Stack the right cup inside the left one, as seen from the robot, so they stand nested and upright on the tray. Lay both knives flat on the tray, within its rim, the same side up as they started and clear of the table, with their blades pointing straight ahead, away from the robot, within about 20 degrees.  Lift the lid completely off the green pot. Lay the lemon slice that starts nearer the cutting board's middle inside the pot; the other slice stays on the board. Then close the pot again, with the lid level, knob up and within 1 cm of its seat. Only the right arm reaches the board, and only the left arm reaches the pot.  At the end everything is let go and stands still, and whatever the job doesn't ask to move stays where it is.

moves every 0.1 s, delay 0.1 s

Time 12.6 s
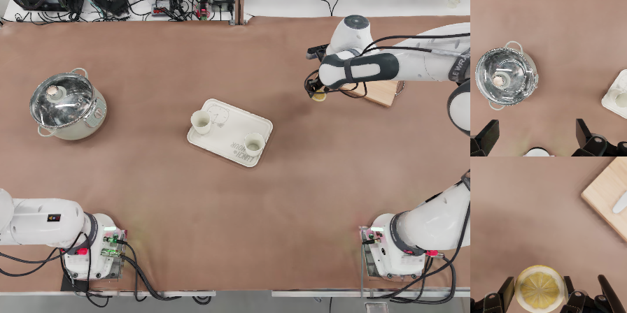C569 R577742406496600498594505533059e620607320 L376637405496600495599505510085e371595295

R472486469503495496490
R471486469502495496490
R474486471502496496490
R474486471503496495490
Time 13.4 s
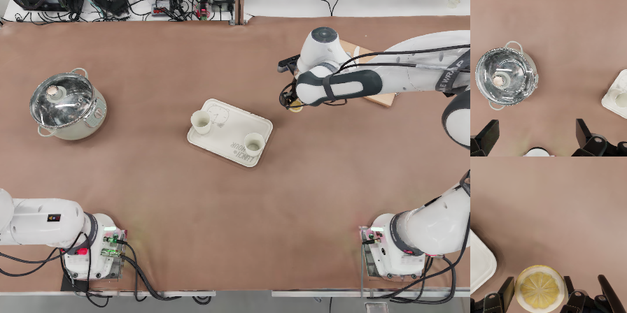C569 R552739393495600498589505545059e614606316 L376637405496600495599505510085e371595295

R475485475502495495490
R473485476502496495490
R472485476502495494490
R473487478502496494490
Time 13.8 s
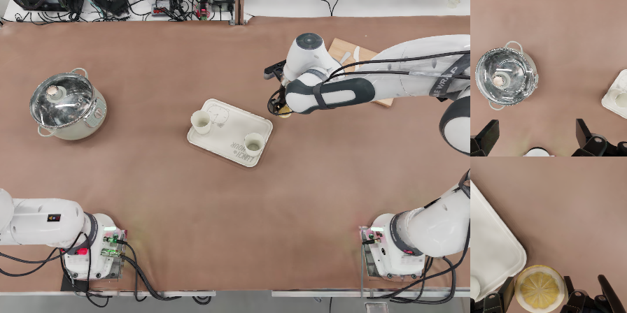C569 R541737386495600498586505551059e611606314 L376637405496600495599505510085e371595295

R471488478502496495490
R469490479502495495490
R471493481502495495490
R469495481502495495490
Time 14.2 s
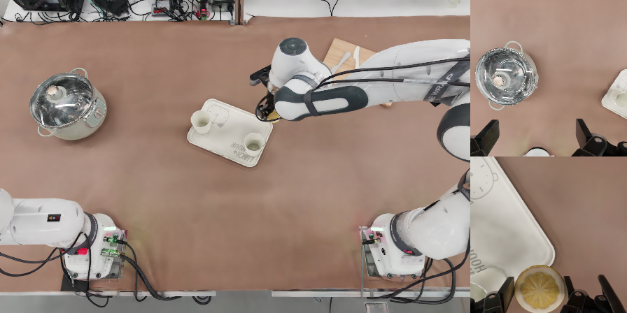C569 R530734379495600498582505557059e608606313 L376637405496600495599505510085e371595295

R466497481502496495490
R467498482502496495490
R465499482502496495490
R465499482502495495490
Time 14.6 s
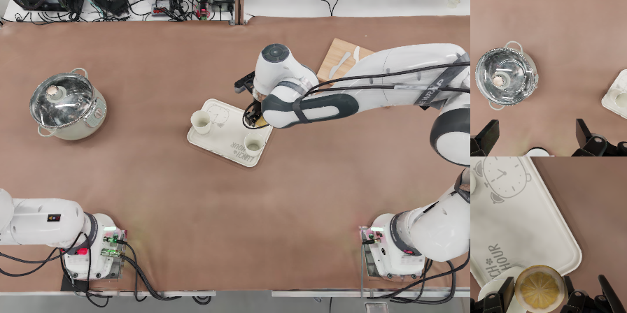C569 R518733372496600498578505562059e604608313 L376637405496600495599505510085e371595295

R467499484502496495490
R467500484503496495490
R466501485503496496490
R465504484503496496490
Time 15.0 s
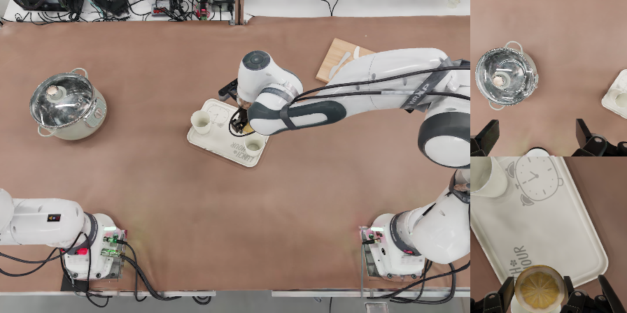C569 R506733366496600497574505567059e599611313 L376637405496600495599505510085e371595295

R465505484503496496490
R465508484503496495490
R465510485503496495490
R465513485503496495490
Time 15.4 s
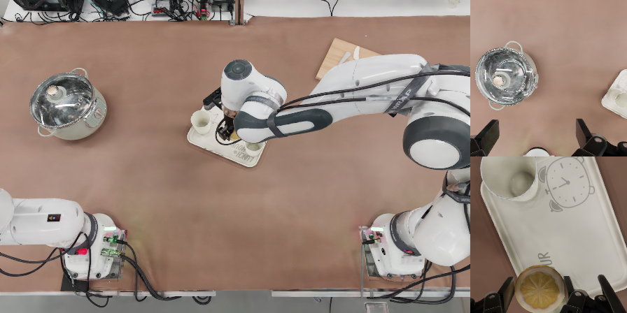C569 R495734360496600497569505572059e593615314 L376637405496600495599505510085e371595295

R464515486503496496490
R465516486503496496490
R465517486503496496490
R465518486504496496490
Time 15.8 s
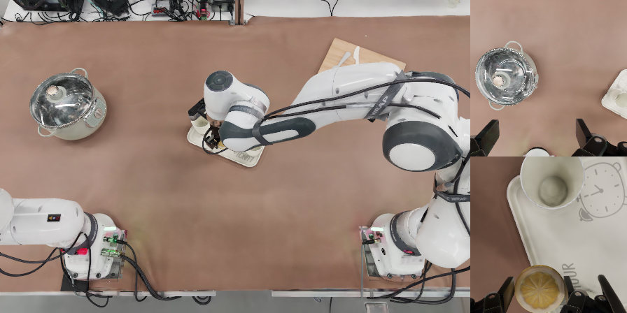C569 R483739354496600496565505576059e586622315 L376637405496600495599505510085e371595295

R464518486504496496490
R464518486504496496490
R464518487504496496490
R464518488505496496490
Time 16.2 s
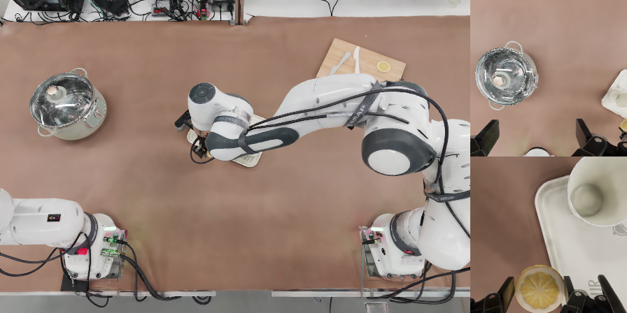C569 R472744348497600496560505580059e579630316 L376637405496600495599505510085e371595295

R463518488505496496490
R465520489505496497490
R468521491505496497490
R477517495505497497490
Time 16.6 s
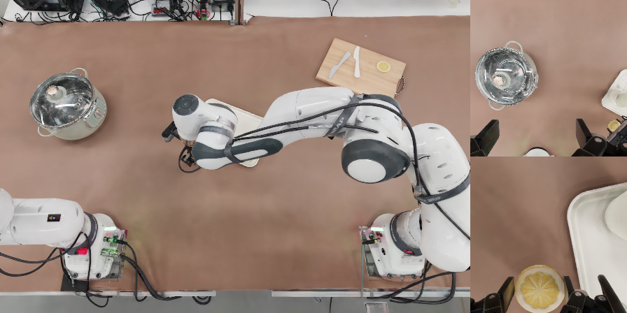C569 R462750342497600495556506583059e571640315 L376637405496600495599505510085e371595295

R485518500505498496490
R492517503506498496490
R496515505506498497490
R498512504506498497490
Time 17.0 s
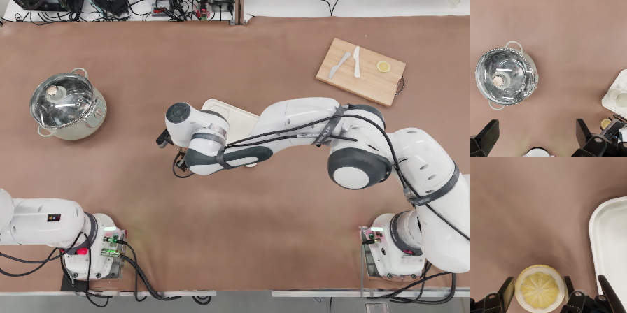C569 R457756340497600495555506583059e567648314 L376637405496600495599505510085e371595295

R499509504506498497490
R498507504506498498490
R498507504506498498490
R498506504506498498490
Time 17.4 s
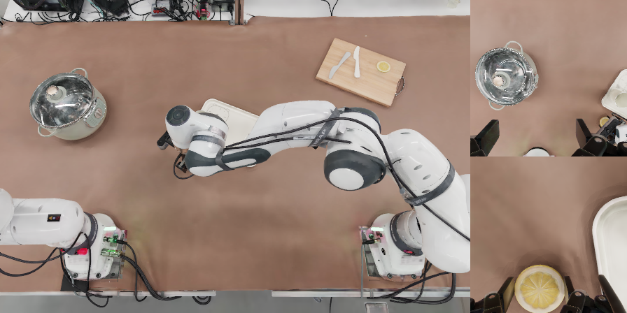C569 R457760340498600495555505583059e566652314 L376637405496600495599505510085e371595295

R498506504506498498490
R498507503506498498490
R498504503506498498490
R497502503506498499490
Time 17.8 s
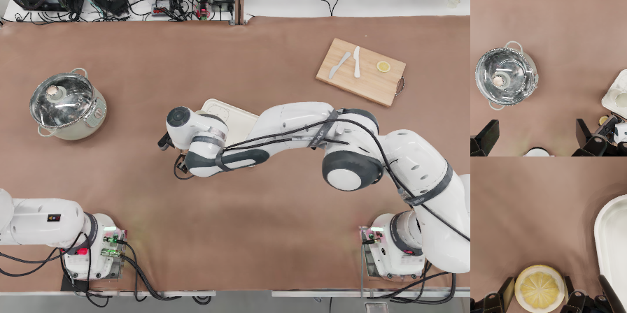C569 R457762341499600495555505583059e565653314 L376637405496600495599505510085e371595295

R498502503506498498490
R498502503506498498490
R498502503506498498490
R499502503506498498490
R499502503506498498490
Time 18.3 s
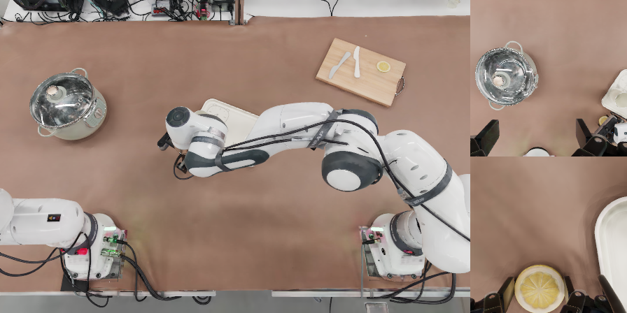C569 R456762341498600495555505583059e565653313 L376637405496600495599505510085e371595295

R500502503506498498490
R500502503506498498490
R500502503506498498490
R500502503506498498490
R500502503506498498490
R499502501505499498490
R499501501503500499490
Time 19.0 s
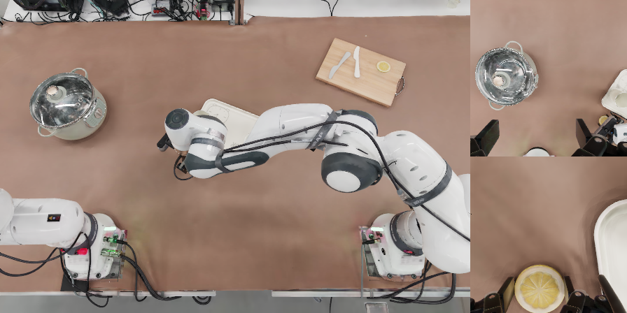C569 R456762341499600498553502585059e565653313 L376637405496600495599505510085e371595295

hold
hold
R501501501500502500525 L497504499500500500490
R501501501500502500525 L495507499500499500490
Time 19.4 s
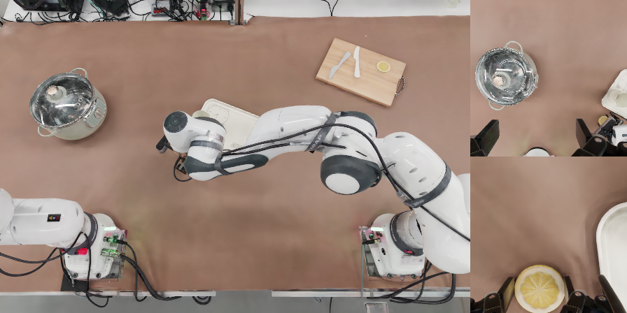C569 R456762341500600499552501585059e564654312 L376637405496600495599505510085e371595295

R501501501500502500525 L487517497500499500490
R500500501500502500519 L480525496501498499500
R500492501501502500507 L474532494
R499485501 L472535490502498499500
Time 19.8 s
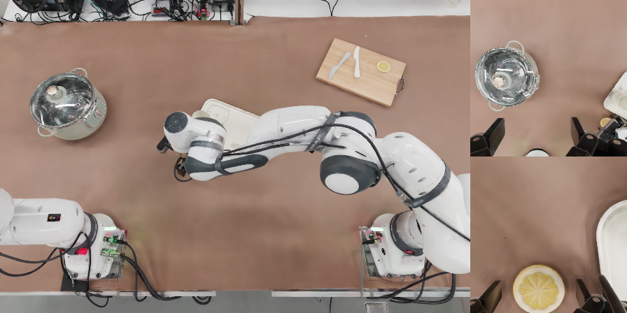C569 R456763341500600499553500585085e564654312 L373642406496600494599505511075e371595295

R503471501 L473534486502498499500
R508458500 L475532484502498499500
R510458499 L482523484
R524458498 L482523485503499498500
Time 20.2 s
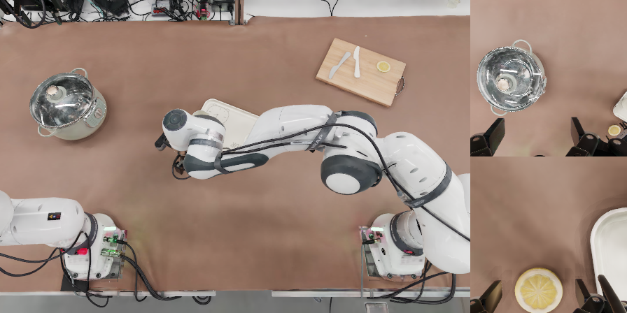C569 R455759343498600501553500585084e565652312 L365653406496600494599505514075e370594292

R537461497499501499500 L480525486503499498500
R548465496 L477530486503499498500
R554467497 L475533485502498498500
R557468496499501500500 L475534485502498498500
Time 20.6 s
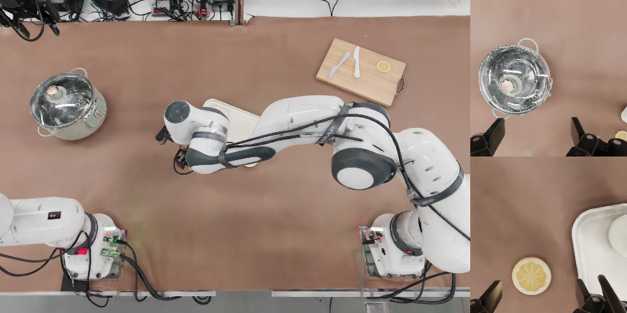C569 R459750345498600502554500584084e569643313 L358662404496600495599505517075e369593289

R558469494 L476534486503498498500
R559470493500500501500 L476533486503498498500
R559470492 L476532486503498498500
R560471493 L476532485503498498500
